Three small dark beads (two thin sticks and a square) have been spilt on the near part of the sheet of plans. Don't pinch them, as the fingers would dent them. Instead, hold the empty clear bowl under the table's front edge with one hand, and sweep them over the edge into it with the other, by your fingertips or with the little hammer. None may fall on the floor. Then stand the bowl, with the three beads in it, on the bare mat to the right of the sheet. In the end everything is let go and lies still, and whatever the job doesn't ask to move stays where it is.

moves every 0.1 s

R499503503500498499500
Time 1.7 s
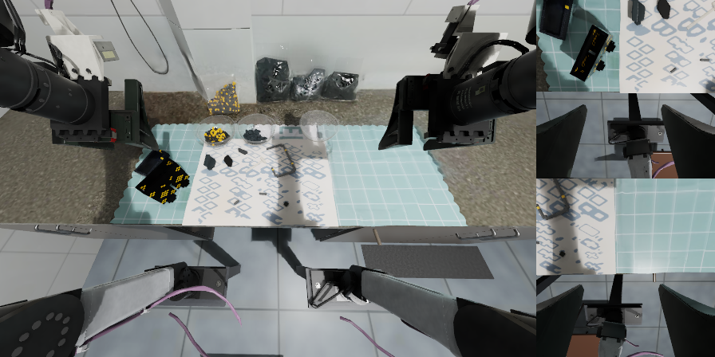C563 R566565302501587549600501498087 L429565303500588547600500500087

R498506507500496498500
R494515516500491495500
R491522523500486492500
R487533531499480488491
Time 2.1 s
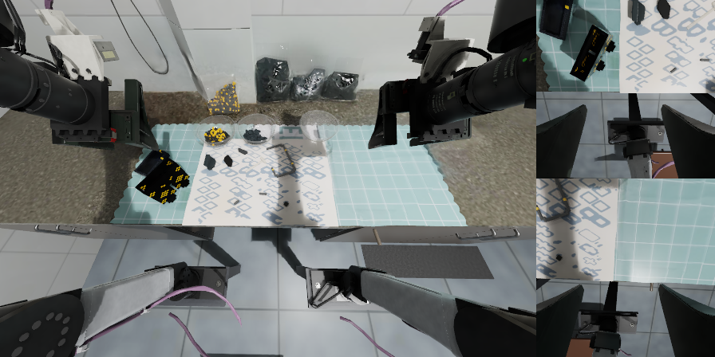C563 R563570308499586551600497508085 L429565303500588547600500500087

R487540537498476485491
R486546542497472482489
R486549545497469480494
R486550546498468479491
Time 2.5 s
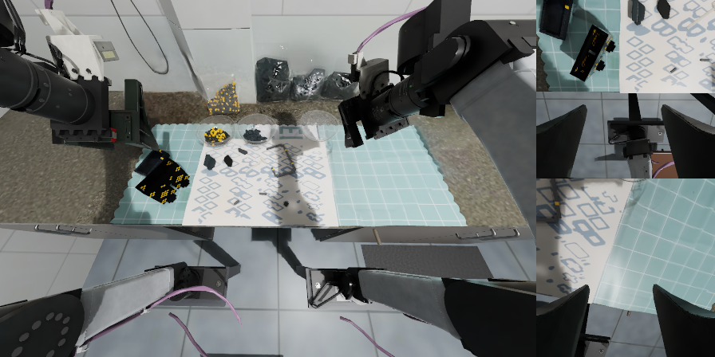C563 R557586324498586550592482536072 L429565303500588547600500500087

R486550545498467478494
R486549545498467478490
R485549546498466478493
R485548545499467479491
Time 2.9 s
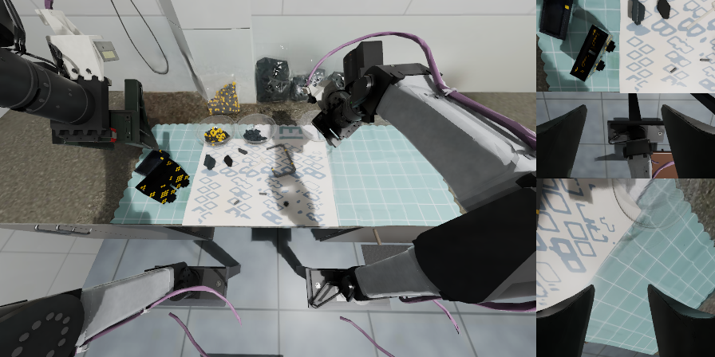C563 R551603341498587550569465563060 L429565303500588547600500500087

R486547543498468479495
R488540535498472481494
R490532531499475484500
R492515526502481488500
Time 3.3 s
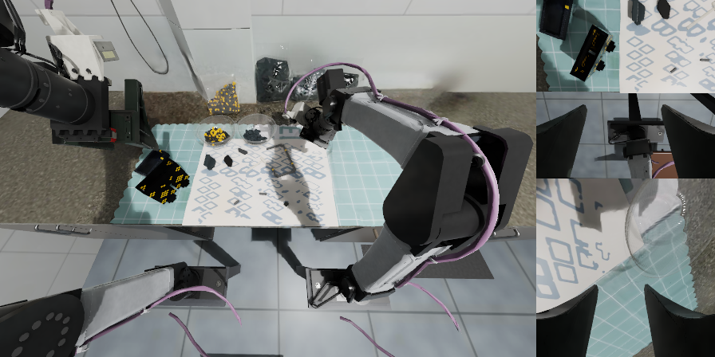C563 R547619350499589546543459581053 L429565303500588547600500500087

R494505522503486492500
R495496517503492495500
R495492514504495497500
R495491512504497498500
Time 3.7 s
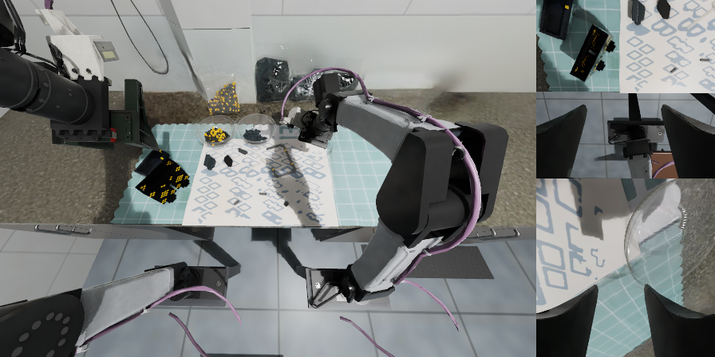C563 R547621353499589546534457584053 L429565303500588547600500500087

R496491510504498499500
R496491510504499499500
R496492509503499499500
R497493508
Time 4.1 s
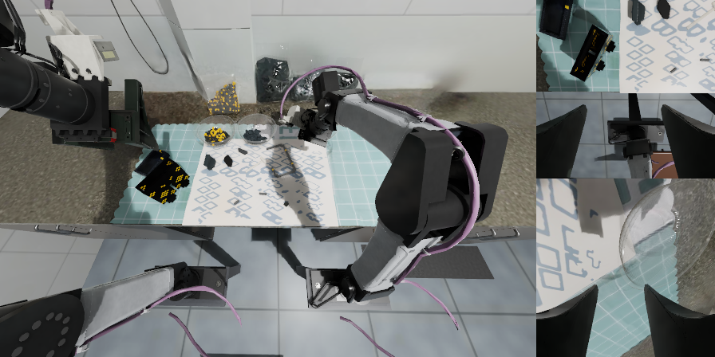C563 R546619355499588548533455583053 L429565303500588547600500500087

R498496505
hold
hold
hold
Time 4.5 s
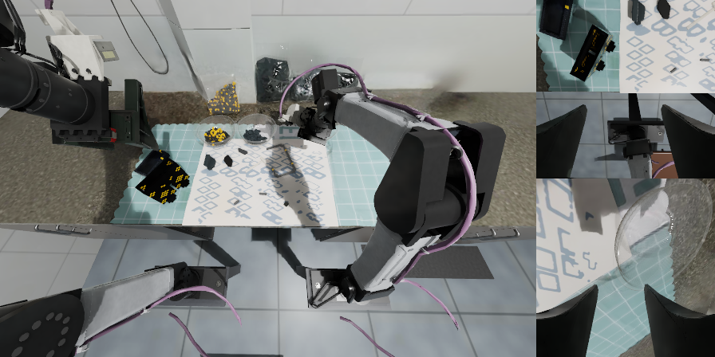C563 R546619356499588548532454583053 L429565303500588547600500500087

hold
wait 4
R500512504500500500493
R500521509500500500493
R500527511
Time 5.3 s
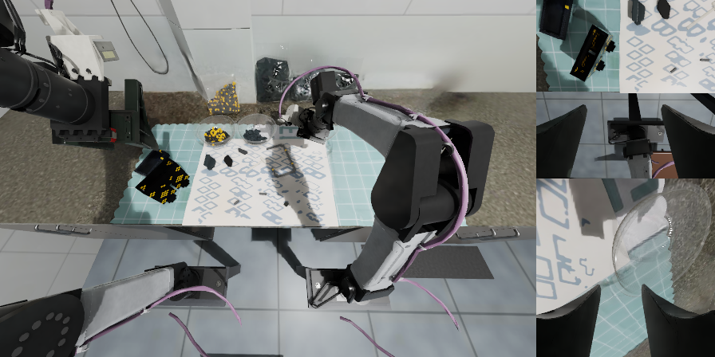C563 R546622358499587549532454583047 L429565303500588547600500500087

R501526508
R502518506
R502512505
R502510505
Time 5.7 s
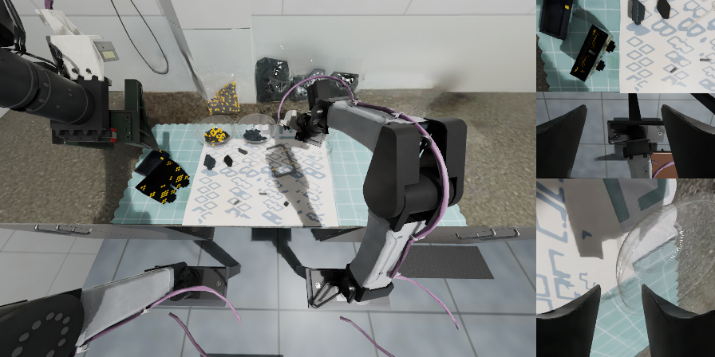C563 R545628360499588548532455583047 L429565303500588547600500500087

R502511505
R503511504
R503510504
R503508505
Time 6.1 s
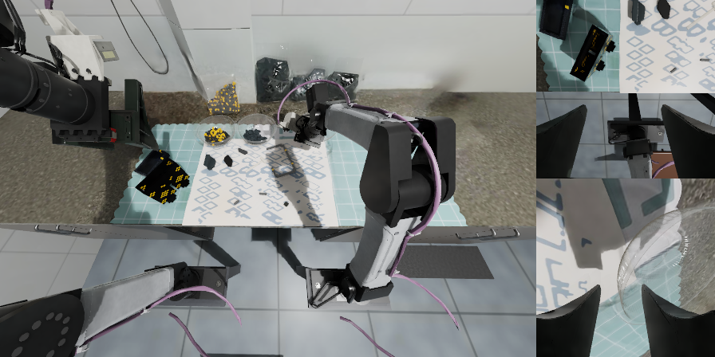C563 R545631361499588548531455584047 L429565303500588547600500500087

R503507505
R503505504
R503502503
R503499503
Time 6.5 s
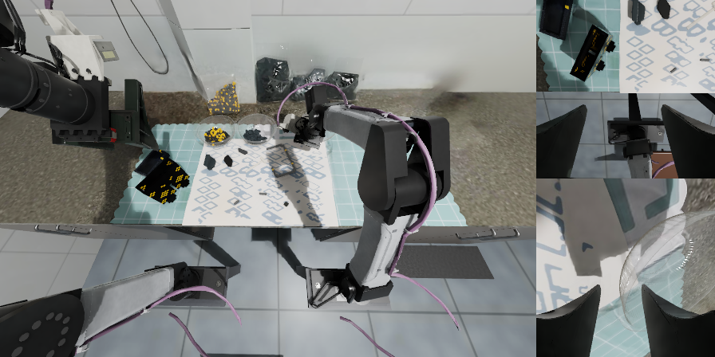C563 R545633361500588547531455584047 L429565303500588547600500500087

R504499503
R504499503
R503499503
R502499502
hold
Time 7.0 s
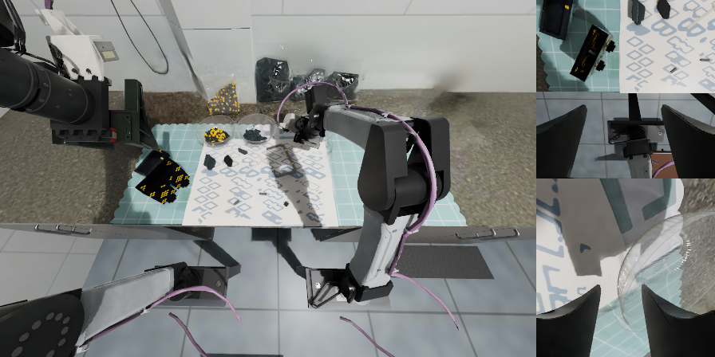C563 R545633362499588548531455583047 L429565303500588547600500500087

hold
hold
R502500500500500500477
R502500500500500500477
R502500500500500500487
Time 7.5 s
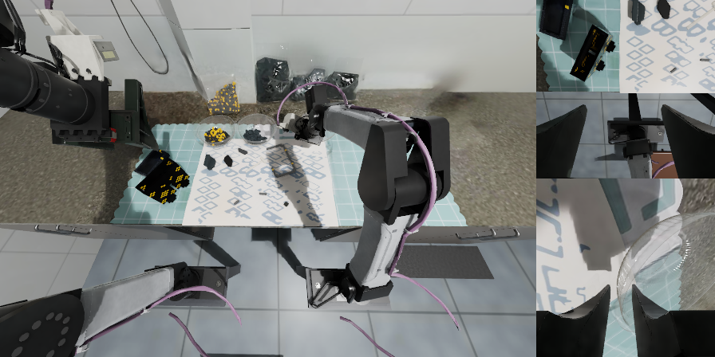C563 R545633362499588548531454583024 L429565303500588547600500500087

hold
hold
hold
R500500499500500500482
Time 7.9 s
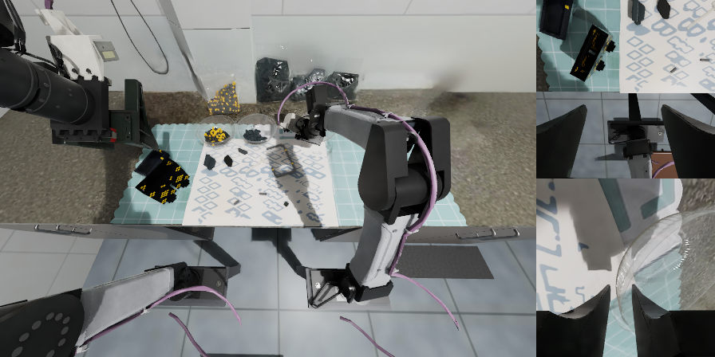C563 R546633362500588548531454583019 L429565303500588547600500500087

R500500499500500500482
R500500499500500500491
hold
hold
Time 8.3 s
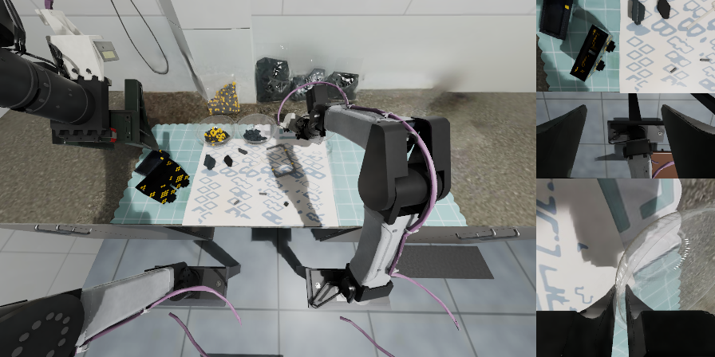C563 R546633362500587549531454583009 L429565303500588547600500500087

hold
R499501499500500500490
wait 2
R500501498
R500501498
hold
R500501498
R500497498
R500493498
R498480495 L502502501
R497467491500499500492 L504504503500502500500
R492450479501496501492 L515513509500506501495
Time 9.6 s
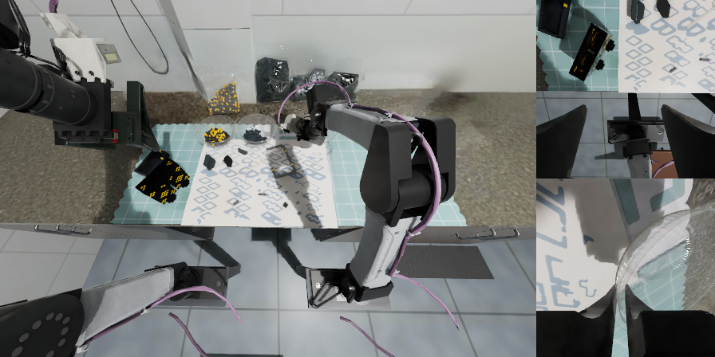C563 R546631358500590544531458585009 L430567303501589546600500498086

R487435473504494501492 L525519516500509502495
R480432458506491502492 L538530521500514502491
R472441444506488502492 L544536525500516503494
R468463431503486501492 L549543527499518504491
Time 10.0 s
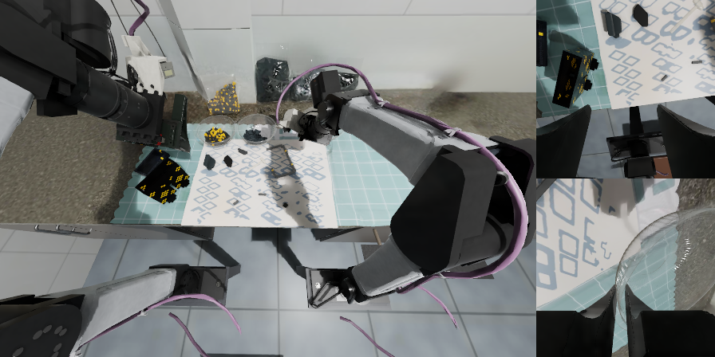C563 R542613343496588548525455586009 L444577312508588546598501480076

R468479426501485501492 L551545529498518504494
R469489424500486501492 L551549530497519505490
R470493423501486501492 L551550530497519505493
R471494422501487501492 L550549530498520506490
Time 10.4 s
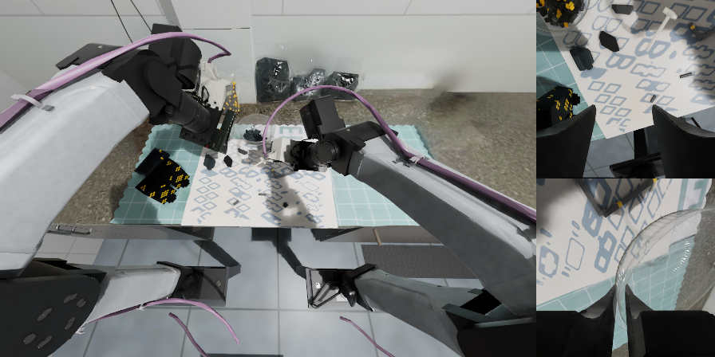C563 R531610317487588546510455589009 L462593323516589543591504459064

R472495422501489501492 L550548530498521506494
R473496423501492501492 L550549530498522506491
R475497424501495500492 L551548532499523505493
R476499425501497500492 L552542535501523504491
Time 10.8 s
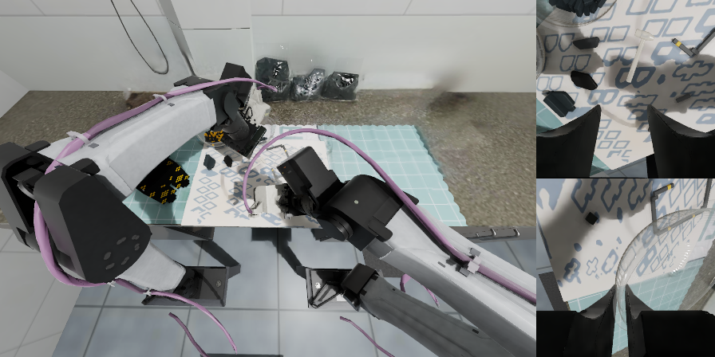C563 R520609289480588542493456589009 L479613332519592533579506440052

R478499427502500501492 L553535537503523503494
R479500428503502501492 L545532531502519502494
R479500428503504502492 L538531525500516501500
R481506433503504503492 L524526516499511501500
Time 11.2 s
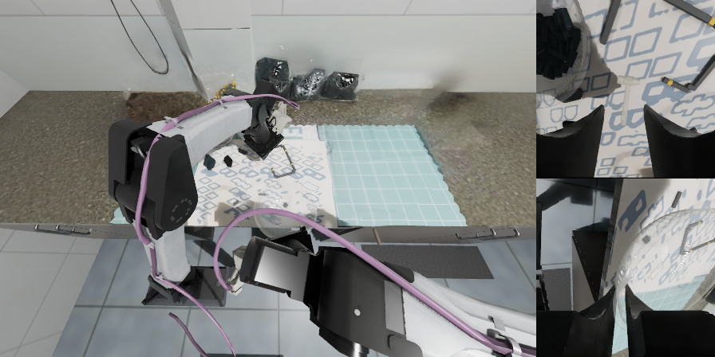C563 R511610261476589538480457588009 L491627339520594527567507426045

R481511437503504504492 L516522511499508501500
R484521444503501504492 L511512508499505500500
R488530449503498504492 L510506508501504499500
R493540462503497504492 L509500507502503498500
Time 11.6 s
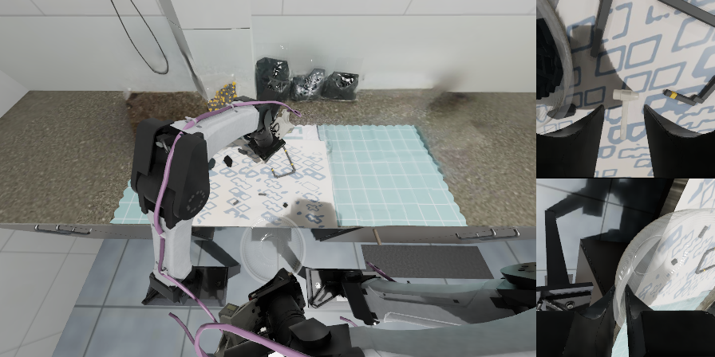C563 R504619240471589536473456586009 L492633340518595523565506424045

R496545472503496503492 L509498506502503498500
R501549486503499501492 L509498506502503498500
R503551495503500500492 L509498506502503498500
R504552502503502499492 L509498506502503498500
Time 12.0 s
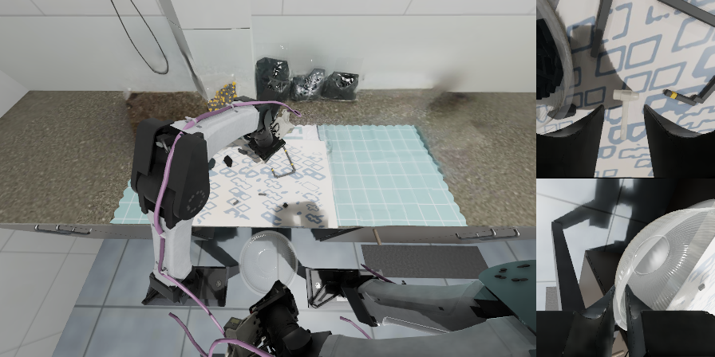C563 R503637234467588534471456585009 L492633340518595524564506424045

R506552504504501498492 L509498506501503498500
R506549505504501498492 L507498505501502498500
R507545505504501498492 L505498503
R506534510504501498492 L502499501
